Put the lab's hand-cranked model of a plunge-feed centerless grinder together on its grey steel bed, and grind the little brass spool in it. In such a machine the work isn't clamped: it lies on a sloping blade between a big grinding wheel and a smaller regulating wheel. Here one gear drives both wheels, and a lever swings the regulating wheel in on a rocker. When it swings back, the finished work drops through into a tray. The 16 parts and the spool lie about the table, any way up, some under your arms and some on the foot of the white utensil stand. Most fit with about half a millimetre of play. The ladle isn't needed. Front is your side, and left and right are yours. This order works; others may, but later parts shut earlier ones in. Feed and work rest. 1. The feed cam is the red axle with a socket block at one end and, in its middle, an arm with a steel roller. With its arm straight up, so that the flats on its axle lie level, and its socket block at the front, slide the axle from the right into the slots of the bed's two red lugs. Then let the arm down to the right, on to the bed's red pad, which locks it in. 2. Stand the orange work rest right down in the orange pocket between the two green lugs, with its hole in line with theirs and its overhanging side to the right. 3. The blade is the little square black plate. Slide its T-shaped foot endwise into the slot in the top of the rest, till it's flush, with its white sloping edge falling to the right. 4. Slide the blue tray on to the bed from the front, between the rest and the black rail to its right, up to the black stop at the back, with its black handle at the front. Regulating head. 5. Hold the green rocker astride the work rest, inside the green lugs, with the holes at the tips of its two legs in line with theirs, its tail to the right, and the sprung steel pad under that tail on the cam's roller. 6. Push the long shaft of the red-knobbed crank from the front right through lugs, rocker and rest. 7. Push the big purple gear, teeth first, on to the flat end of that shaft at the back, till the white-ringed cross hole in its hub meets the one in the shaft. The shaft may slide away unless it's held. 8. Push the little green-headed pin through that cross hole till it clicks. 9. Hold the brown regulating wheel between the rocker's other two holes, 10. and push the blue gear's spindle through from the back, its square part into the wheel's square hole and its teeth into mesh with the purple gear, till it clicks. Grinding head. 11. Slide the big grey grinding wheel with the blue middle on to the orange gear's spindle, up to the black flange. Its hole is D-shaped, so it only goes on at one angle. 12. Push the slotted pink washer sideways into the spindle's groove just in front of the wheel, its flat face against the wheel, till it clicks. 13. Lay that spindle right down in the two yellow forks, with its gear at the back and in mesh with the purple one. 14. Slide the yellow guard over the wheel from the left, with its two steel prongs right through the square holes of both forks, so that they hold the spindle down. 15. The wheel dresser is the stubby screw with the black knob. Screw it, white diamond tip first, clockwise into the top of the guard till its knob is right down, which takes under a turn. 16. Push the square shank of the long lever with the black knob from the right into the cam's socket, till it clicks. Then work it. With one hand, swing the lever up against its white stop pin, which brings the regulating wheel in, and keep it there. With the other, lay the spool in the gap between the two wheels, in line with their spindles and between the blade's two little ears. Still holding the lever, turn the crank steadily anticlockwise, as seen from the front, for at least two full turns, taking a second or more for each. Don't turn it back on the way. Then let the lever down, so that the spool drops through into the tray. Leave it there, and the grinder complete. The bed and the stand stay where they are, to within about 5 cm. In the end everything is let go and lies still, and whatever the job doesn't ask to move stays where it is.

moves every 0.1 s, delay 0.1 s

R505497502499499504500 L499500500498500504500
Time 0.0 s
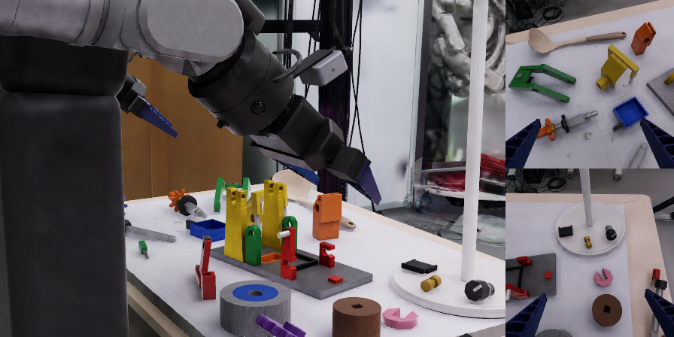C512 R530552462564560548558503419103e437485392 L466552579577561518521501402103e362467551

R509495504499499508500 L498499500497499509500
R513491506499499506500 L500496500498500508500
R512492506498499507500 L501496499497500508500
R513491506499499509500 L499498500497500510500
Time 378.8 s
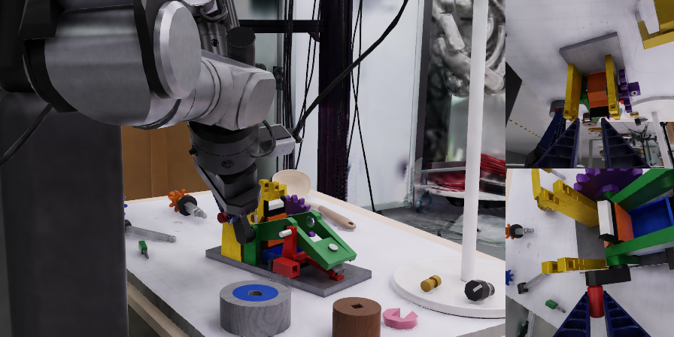C512 R492575514505570571554558439015e473508404 L491558547521585451590503543024e413499571

L500501502
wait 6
L496501501497493504500
L491501502495486508500
L488503502493484509500
L488502500493484509500
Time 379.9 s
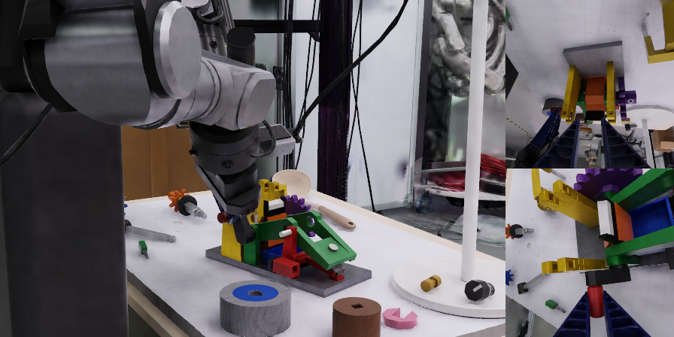C512 R492575514505570571554558439015e473508404 L489559549521584450581513557024e410499570

L488503500493484509500
L489503499493485509500
L489503500493484510500
L489504500493484510500
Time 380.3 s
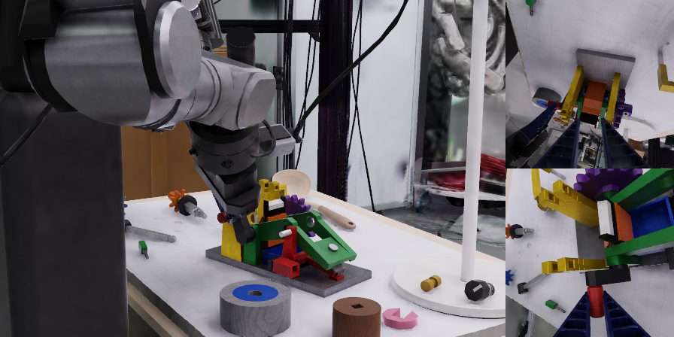C512 R492575514505570571554558439015e473508404 L484560550522582447562530572024e406500568

L489504499492485510500
L489504499492485510500
L489505500493485510500
L489505499493485510500
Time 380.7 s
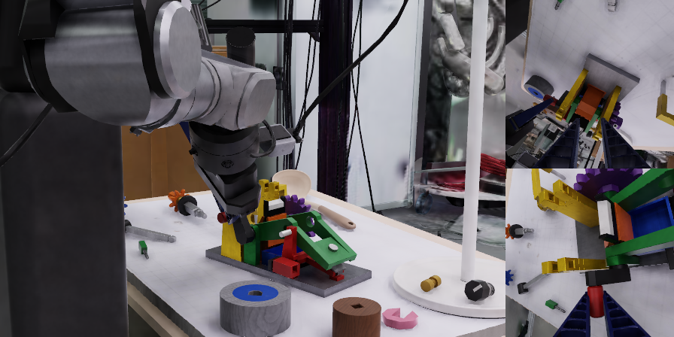C512 R492575514505570571554558439015e473508404 L481562550523580444543543579024e403500566

L489505499492485510500
L489505499492485511500
L490506499492485511500e493498498
L491506498492486511500e493498498
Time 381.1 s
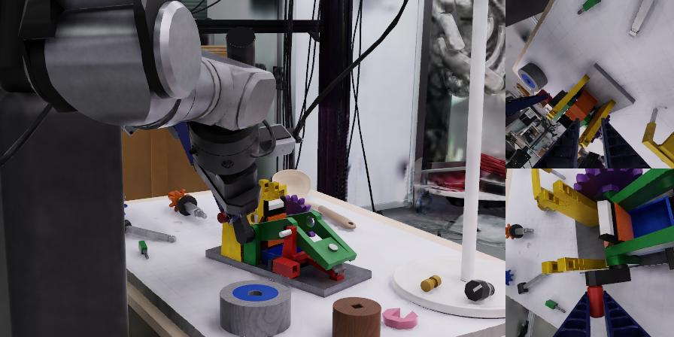C512 R492575514505570571554558439015e473508404 L477564550524577441517557581024e400500564

L489507499493486512500
L489507498493486511500
L490507498492486511500
L490507498492486512500
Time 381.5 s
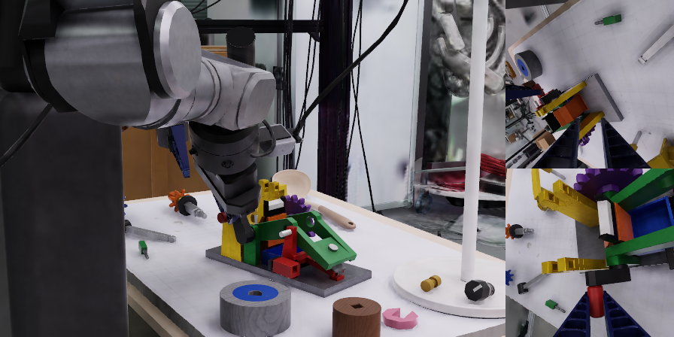C512 R492575514505570571554558439015e473508404 L473567550524575438490565575024e398500563

L491507498492486512500
L491507497492486512500
L491507498492486512500
L491507498492486512500
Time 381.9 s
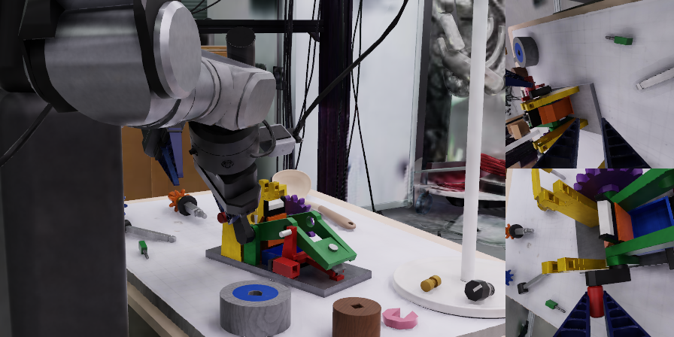C512 R492575514505570571554558439015e473508404 L468570550524572435461569561024e397501561

L491508497492487512500
L492508497492487512500
L492508497492487512500
L492507497492487512500
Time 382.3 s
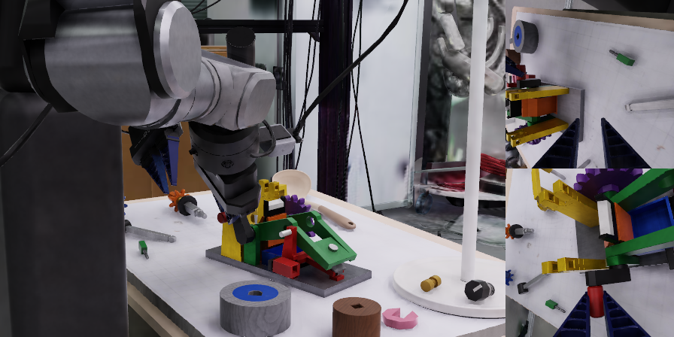C512 R492575514505570571554558439015e473508404 L466573550525569432441566546024e397501560

L491507497491487513500
L492508497491487513500e501499503
L493508497492488513500e501499503
L492508498493489513500
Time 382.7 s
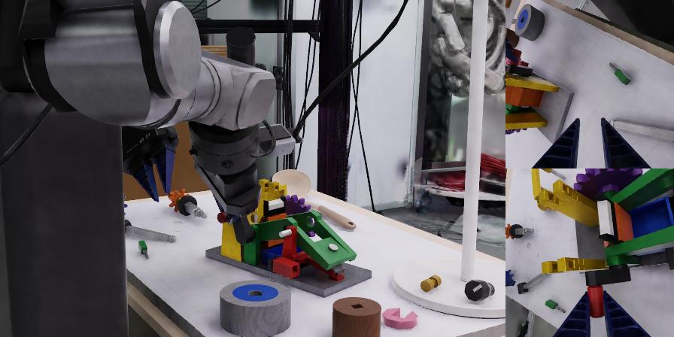C512 R492575514505570571554558439015e473508404 L462577549526565429420556522024e397502560

L492508498492488513500
L493508496491488513500
L493508496491488513500
L494507496492489514500
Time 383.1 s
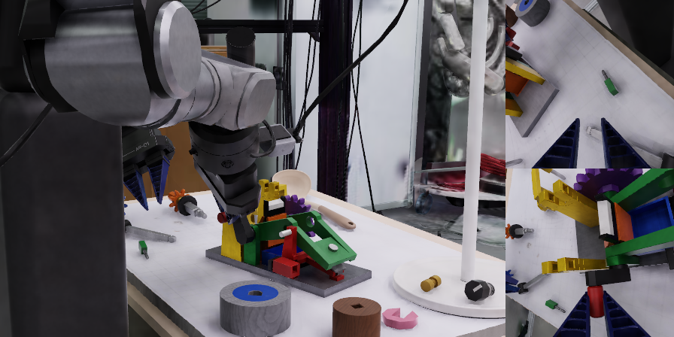C512 R492575514505570571554558439015e473508404 L458580549527562426409541501024e398502560

L493507496492489514500
L494507496492490513500
L496505496494494508500
L498504496495494507500
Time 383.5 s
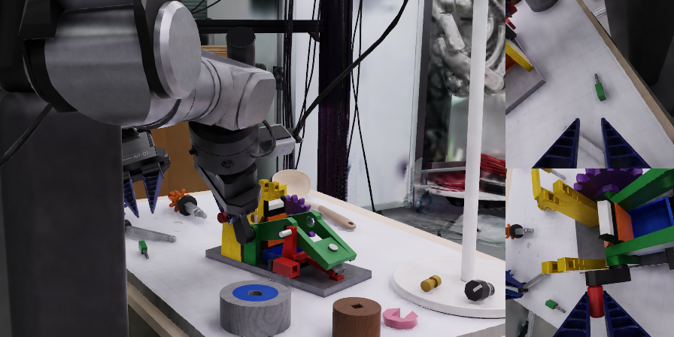C512 R492575514505570571554558439015e473508404 L455583549526559424404524485024e400503561

L496505496494492509500e504499504
L496505496494493508500e504498505
L496505498495495508500
L497505498495495508500
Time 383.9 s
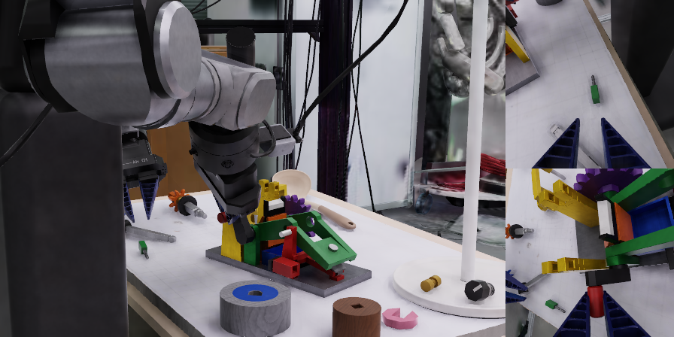C512 R492575514505570571554558439015e473508404 L454585548527557422404512475024e402503562

L497504497495494508500
L498503496496495507500
L500502495498498503500
L502502494499500501500
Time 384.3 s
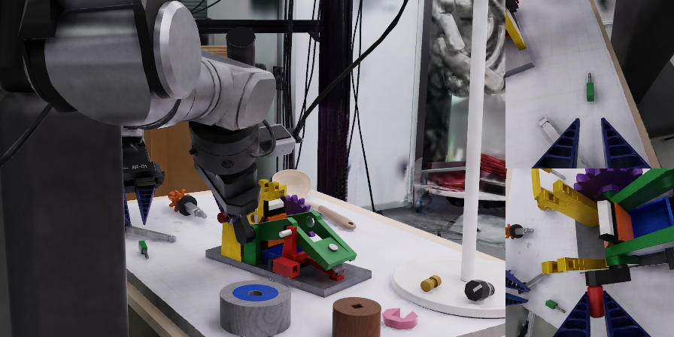C512 R492575514505570571554558439015e473508404 L452587548528555421405501468024e404503562

L502503493
L503502494499499501500
L502502495
L502503494
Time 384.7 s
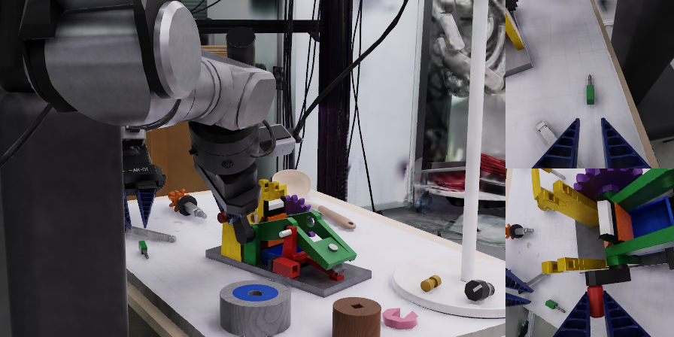C512 R492575514505570571554558439015e473508404 L453588546527555421406500467024e404504562

L501503493499500501500
L501503494
L502503495499499501500
L502502494
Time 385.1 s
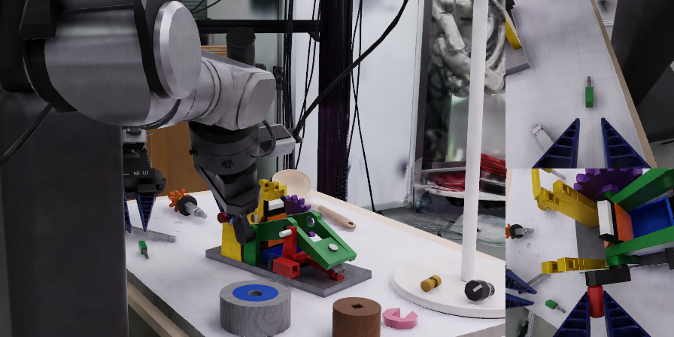C512 R492575514505570571554558439015e473508404 L453589545527555421406498466024e405504561

L502502494
L501501495
L500501497
L500500498
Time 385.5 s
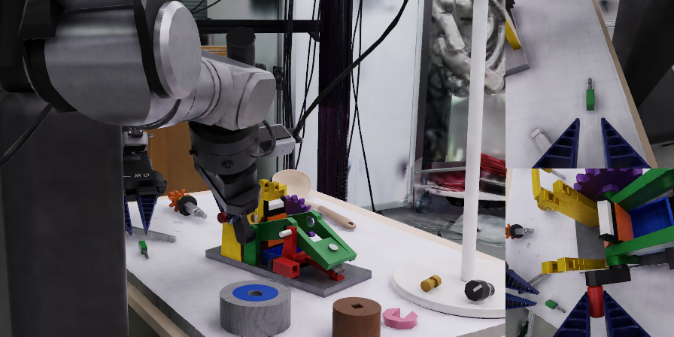C512 R492575514505570571554558439015e473508404 L454590544528555421406498466024e405504560

L501500498
L501500498
L501500498
L501500497
L501500497
L501500498
L501500498
L501499498
L501499498
L501499498
L501500498
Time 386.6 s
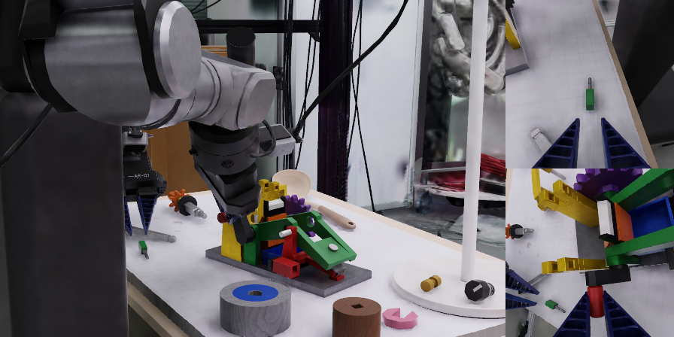C512 R492575514505570571554558439015e473508404 L454590544528555421406498465024e405505560

L501500498
L501501495
L502502492499501498500
L503503491
L503503492499500499500
L503503493499500498500
L502502494
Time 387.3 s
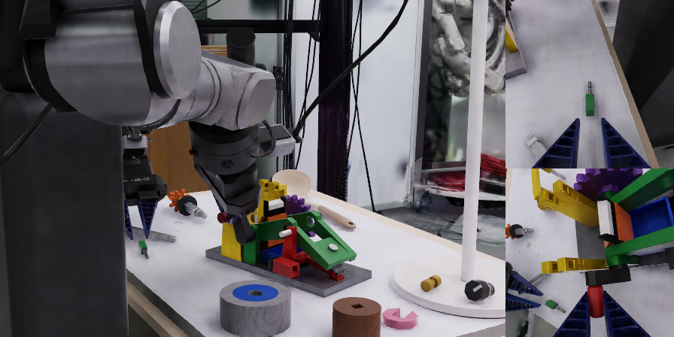C512 R492575514505570571554558439015e473508404 L454591541528554421406500466024e406505559

L503502494
L504502494
L503502494
L502502495
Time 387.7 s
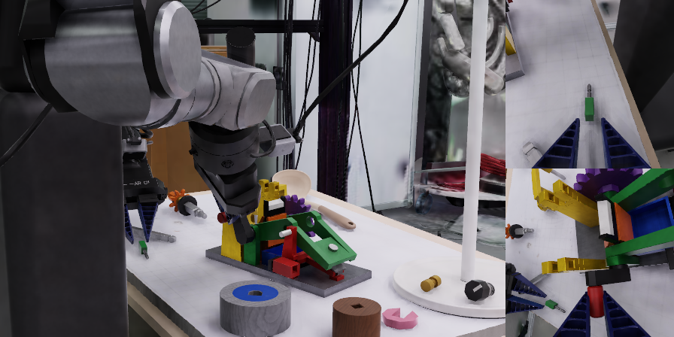C512 R492575514505570571554558439015e473508404 L455592540529553421406500466024e406506559

L502502494
L502502494
L502502495
L502502495
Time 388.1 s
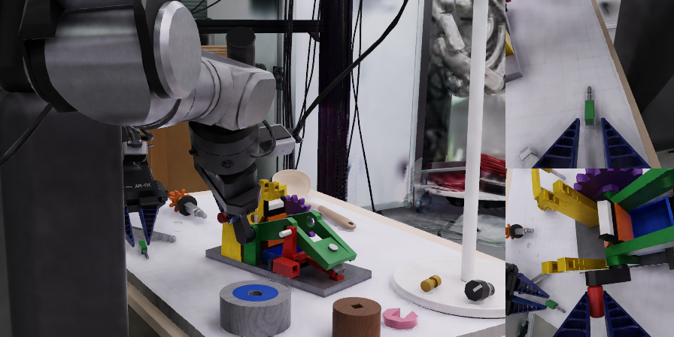C512 R492575514505570571554558439015e473508404 L455593538529553421406500466024e406506558

L503502494
L503502493
L502501495
L501500497
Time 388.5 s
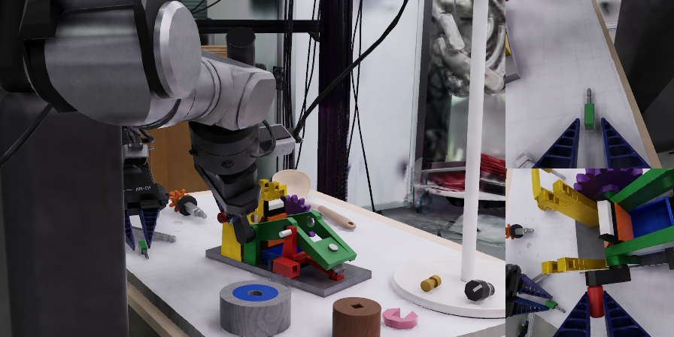C512 R492575514505570571554558439015e473508404 L456594537529553421406500466024e407507557

L501500498
L501500498
L501500498
L501500498
L501500498
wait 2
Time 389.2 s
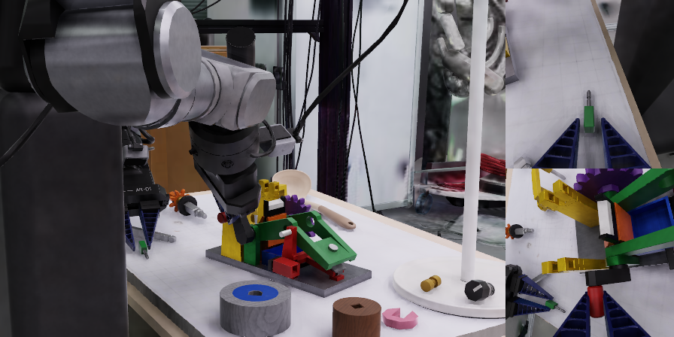C512 R492575514505570571554558439015e473508404 L456594536529553420406500466024e407507557

hold
L501500500500501500476
L500500500500501500476
L500499500500500500488
L499499500500500500491
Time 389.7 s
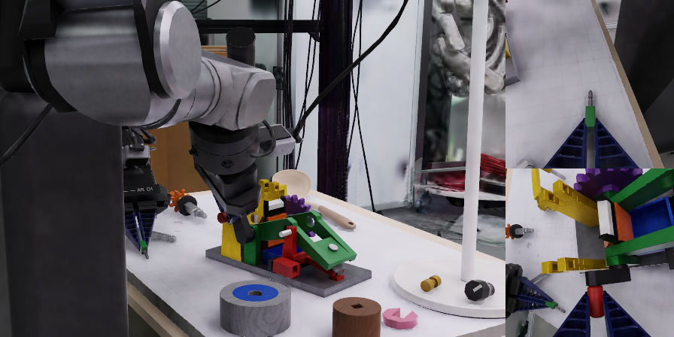C512 R492575514505570571554558439015e473508404 L456594537528553420406500467009e407507557

L499500500500500500491
L499500500500500500491
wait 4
R500500500500500500515 L499494500
R500500500500500500515 L499488499500501499491
